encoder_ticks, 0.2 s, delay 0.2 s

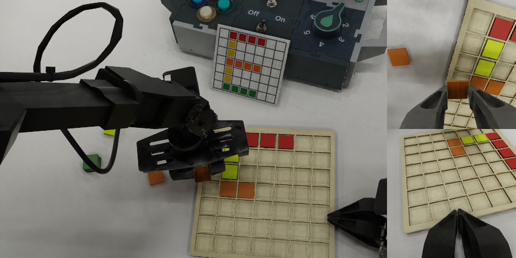R joints 9 43 67 -54 -67 -21, 190 -93 18, 23 81 -54, 96 -28 -1, 0. L joints -36 15 39 1 35 -48, 248 107 56, 0 -1 -100, 18 -98 1, 22. Camera 0 4 729, 42 16 -89, 7 -99 -14
2154,2541,2814,1436,1285,1812,0,1634,2218,2488,2058,2447,1500,22

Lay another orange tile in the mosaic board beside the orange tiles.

2156,2541,2812,1441,1294,1814,0,1524,2295,2402,2063,2462,1483,12
